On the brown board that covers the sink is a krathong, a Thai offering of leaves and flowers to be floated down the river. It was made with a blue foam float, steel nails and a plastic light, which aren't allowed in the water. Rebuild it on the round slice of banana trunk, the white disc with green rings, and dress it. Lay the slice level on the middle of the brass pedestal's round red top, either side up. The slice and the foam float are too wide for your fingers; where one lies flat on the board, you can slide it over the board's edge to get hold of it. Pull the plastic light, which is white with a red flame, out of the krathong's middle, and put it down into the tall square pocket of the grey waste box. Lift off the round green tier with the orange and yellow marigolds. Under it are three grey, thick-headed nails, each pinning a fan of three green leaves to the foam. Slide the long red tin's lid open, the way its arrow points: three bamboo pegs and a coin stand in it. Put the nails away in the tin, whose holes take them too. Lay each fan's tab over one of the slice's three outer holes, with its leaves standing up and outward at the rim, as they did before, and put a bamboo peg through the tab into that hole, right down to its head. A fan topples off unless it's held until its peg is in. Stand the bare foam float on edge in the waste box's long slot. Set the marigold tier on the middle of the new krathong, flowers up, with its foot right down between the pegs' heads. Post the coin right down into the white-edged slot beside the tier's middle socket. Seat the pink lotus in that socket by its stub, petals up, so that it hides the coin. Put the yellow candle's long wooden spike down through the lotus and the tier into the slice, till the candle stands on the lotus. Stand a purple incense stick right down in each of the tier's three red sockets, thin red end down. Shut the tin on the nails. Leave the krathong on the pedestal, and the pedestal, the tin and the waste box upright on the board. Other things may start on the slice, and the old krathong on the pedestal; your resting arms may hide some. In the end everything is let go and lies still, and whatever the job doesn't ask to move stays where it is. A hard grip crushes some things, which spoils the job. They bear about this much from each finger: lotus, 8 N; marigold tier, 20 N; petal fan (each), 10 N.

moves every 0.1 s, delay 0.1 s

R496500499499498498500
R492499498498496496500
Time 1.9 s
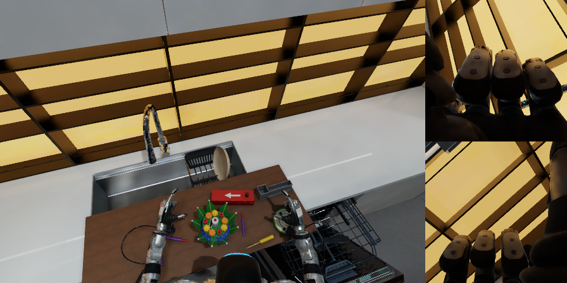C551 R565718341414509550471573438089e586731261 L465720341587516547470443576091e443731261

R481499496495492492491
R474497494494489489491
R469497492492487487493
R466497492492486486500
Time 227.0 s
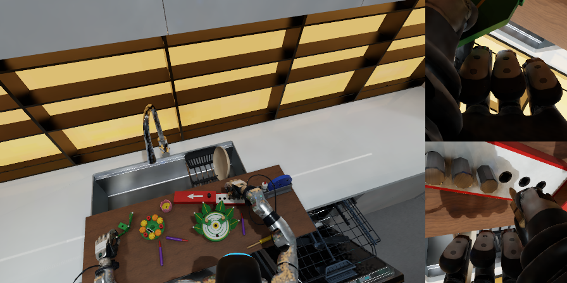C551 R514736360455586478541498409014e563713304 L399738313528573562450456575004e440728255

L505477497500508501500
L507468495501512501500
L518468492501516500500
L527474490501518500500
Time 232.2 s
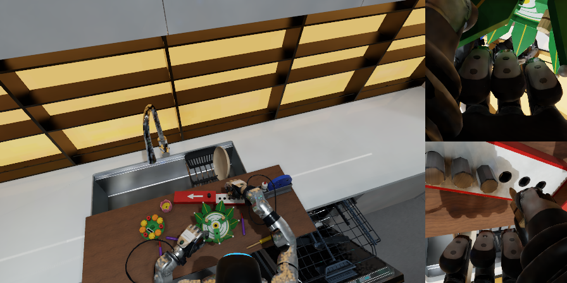C551 R514736360455586478541498409014e563713305 L492722304568573511539452578004e455738244

R498485493500497500500 L501503499
R497473488500495501500 L501504498499499500500
R496466486500493501500 L501506498
R496464485500493501500 L501506498
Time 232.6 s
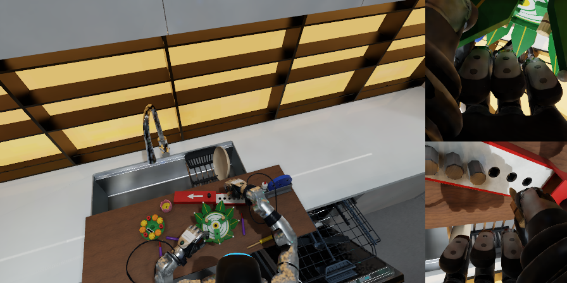C551 R513730357456586476545498411014e564711305 L492723304568572511538452579004e455738244

R496464484499493501500 L501506498
R497464484499493501500 L500506499
R497463484499493501500 L500506500499499500500
R499475488499495500500 L500504500
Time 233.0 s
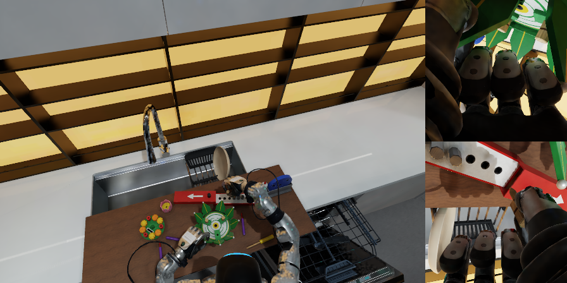C551 R511716352457586472553499415014e565705306 L492724304568573511538452579004e457739242

R498477485499494500500 L500504500
R497475480499491501500 L500503499
R496474480500491501500 L500503499
R494482474499488501500 L500502500
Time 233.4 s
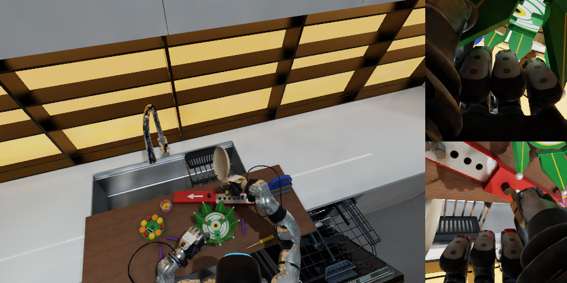C551 R509706346460586468561499421014e565700307 L492725304568573512538452579004e457739242

R492489467499484501500
R494494472499487501500
R494501471500486501500
R494509468499485501500
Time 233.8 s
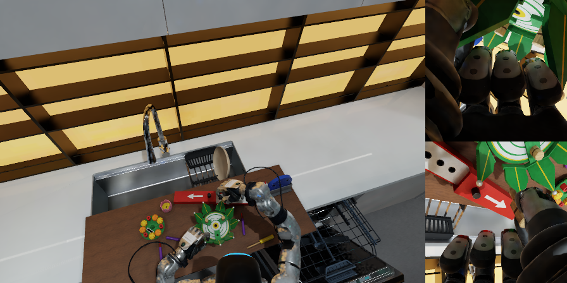C551 R506702336465585462574500432014e565699307 L492726304568573511538453580004e458739241

R494509472499487501500
R494516475499488500500
R494525476499488500500
R494529475499488501500
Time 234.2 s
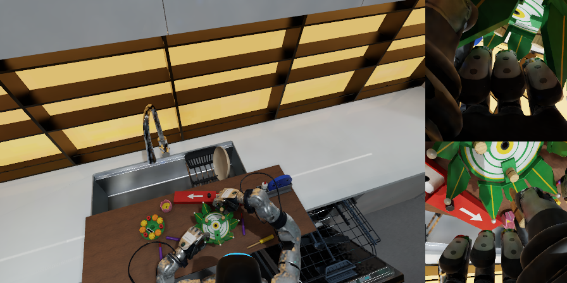C551 R503706327471585456583500445014e566703306 L492726304568573511538453580004e458739241

R494529477500489500500
R495527481500491500500
R496524485500493500500
R497521489500495500500
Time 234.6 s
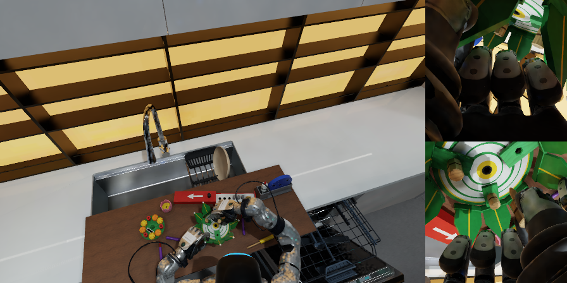C551 R501715319476584452590501456014e567710304 L492726304568573511538453580004e458739241

R497517492500496500500
R498514494499497499500
R499512495499498499500
R499511495499498500500
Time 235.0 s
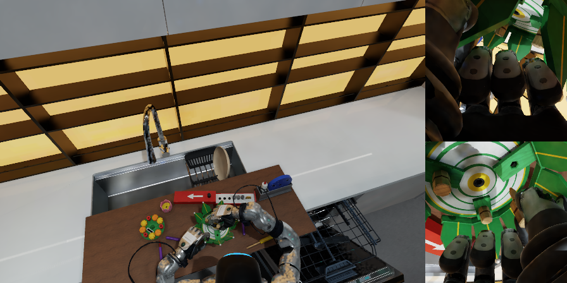C551 R500720316478585451592501461014e567714303 L492726304568573511538453580004e458739241

R499511495
R499511495500498500500
R499511495
R499510496499498499500
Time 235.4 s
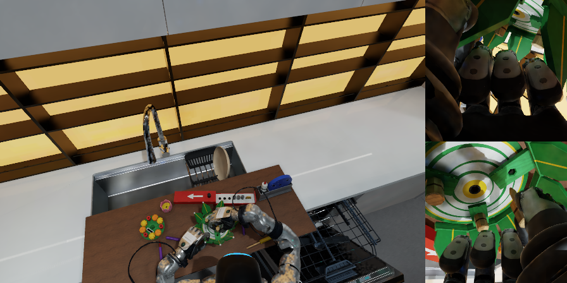C551 R500722314479585451593502463014e567715302 L492726304568573511538453580004e458739241

R500507497
R500506499
R501505500
R501505500
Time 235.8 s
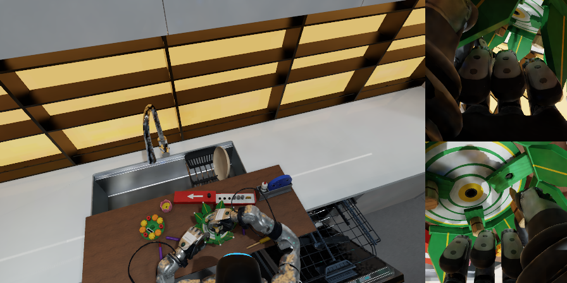C551 R499723313480585451594502465014e567716302 L492726304568573511538453580004e458739241

R501504500
R501504500
R501503500
R500502500
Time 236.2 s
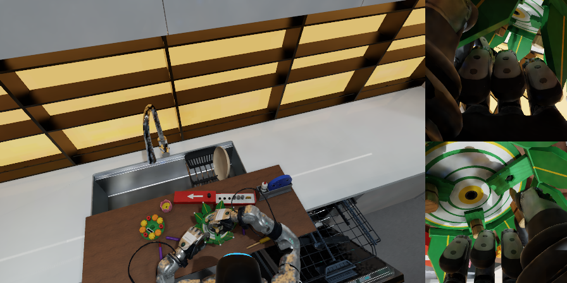C551 R500724313480584450594501465014e567716302 L492726304568573511538453580004e458739241

hold
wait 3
R501502499501500499500
R502503498502500498500
R502503497502500498500
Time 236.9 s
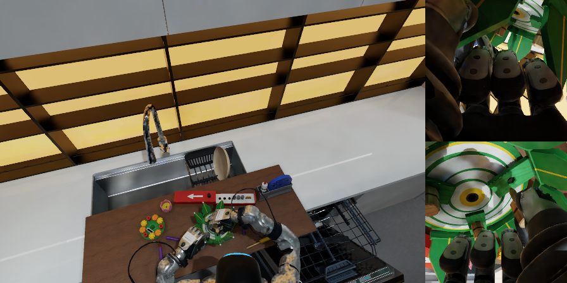C551 R500725313480585450593500464014e567716302 L492726304568573511538453580004e458739241

R503503498503500497500
R502502499
R502501499
R501500500
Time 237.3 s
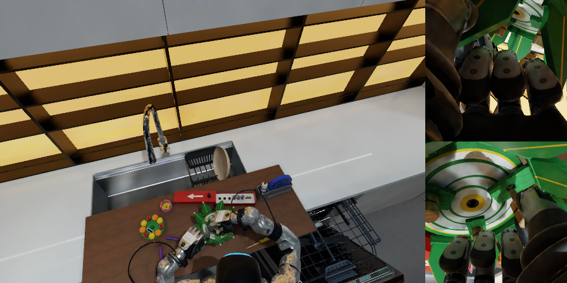C551 R500726312483586452593499464014e568716302 L492726304568573511538453580004e458739241

R501501500
R501503500
R501504500
R500506500
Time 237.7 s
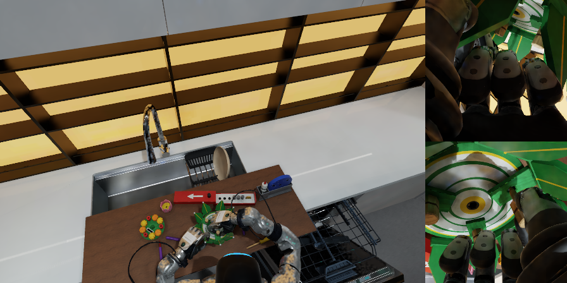C551 R500726312483586452593498464014e568717301 L492726304568573511538453580004e458739241

R500507500
R501508500
R501509501
R501505501
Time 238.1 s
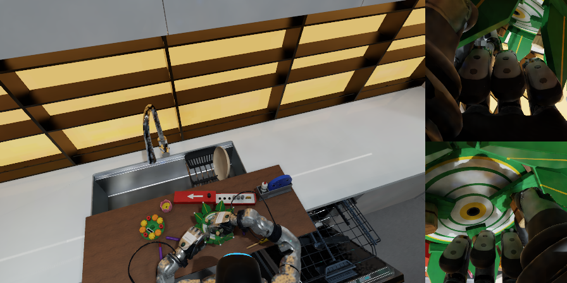C551 R500729312483586452593499464014e568718301 L492726304568573511538453580004e458739241

R501505501
R501507501
R501507501
R501506500
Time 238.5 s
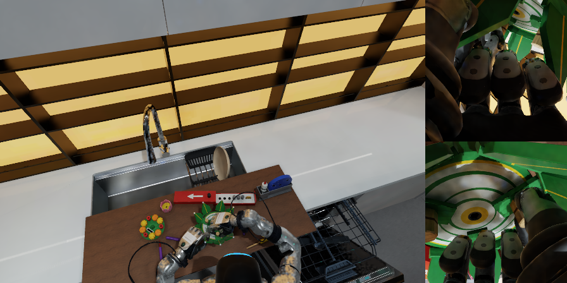C551 R500730312482586453593499464014e568719300 L492726304568573511537453580004e458739241

R501504500
R502503501
R502503501
R502503501
R502503501
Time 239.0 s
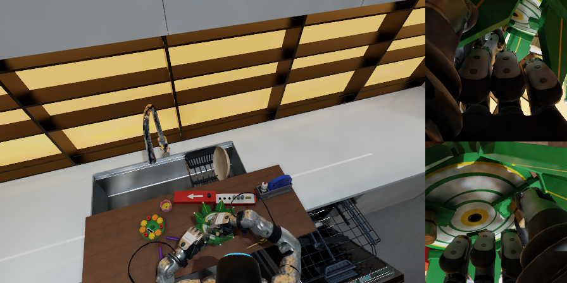C551 R500731312482586453594500465014e568719300 L492726304568573511538454580004e458739241

R502502501
R502502501
R502502501
R502502501
R501502500
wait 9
L500499500500500500525
L500499500500500500525
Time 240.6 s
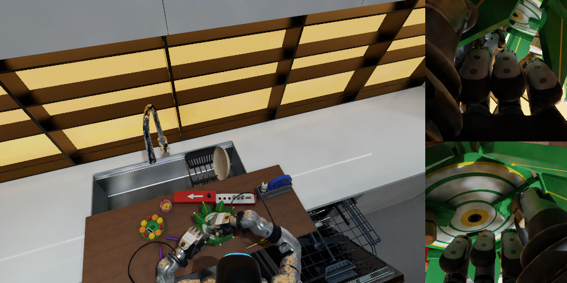C551 R500731312483587453594500465014e568719300 L492725304568572511537452580007e458739241

L499504500498500501513
L498507500497499501500
L498506500497499501500
L498505500
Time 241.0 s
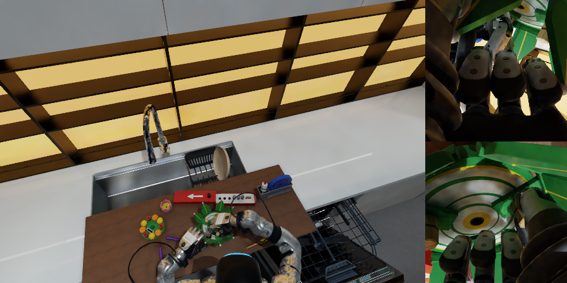C551 R500732312483587453593499465014e569719300 L493725304569572512537451579022e458739241

L496502501
L493499501
R500499500499500501514 L488494502
R500499500500500501511 L484490502
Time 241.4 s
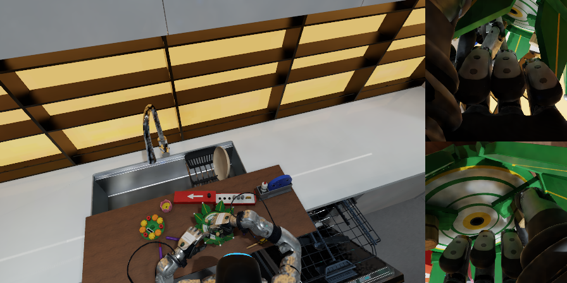C551 R500732312483587453593499464015e569719300 L491725304567573511538453580022e456738242

L481486502500500499507
R498496500 L480484502500500499507
R498497500 L483473502501500499515
R498497500 L486464502501499499513
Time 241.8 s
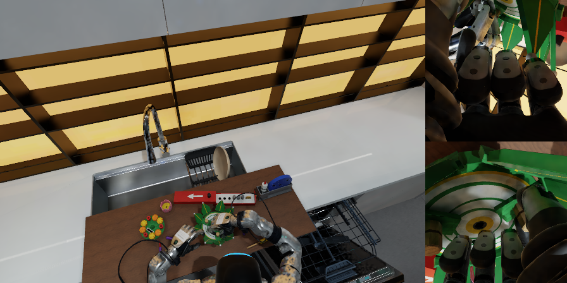C551 R501732313484586452593498464018e569719299 L485721304567574511539453579029e451735244

R498495500 L486463504499497501507
R499493500 L484467507498496504500
R499488499 L475485512497494508500
R499484499 L468501517496491510500e486482504
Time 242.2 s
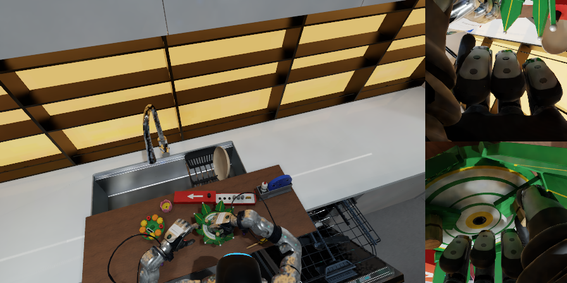C551 R501731313483587453593499463018e569719300 L481710306563577511540456580038e442729249

R499486499 L471508516497492509500e492488500
R500484499 L471512516498492511500
R500481499 L469515517498492512500
R499480500 L469516517497492513500
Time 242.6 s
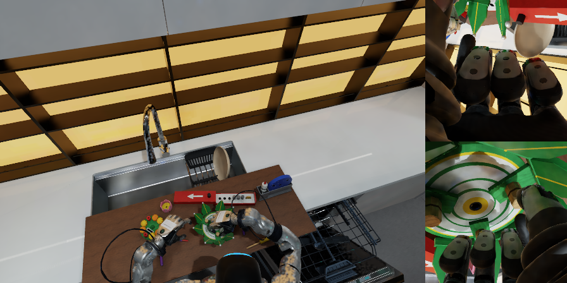C551 R501726313483587453593499464018e568716301 L471713311552585512538465586038e438724251

R500478502499501499500 L468517518497492514500
R502476503 L467518518497492514500
R502477504499502499500 L468516517497492513500
R506482509500506498500 L468517517497492514500
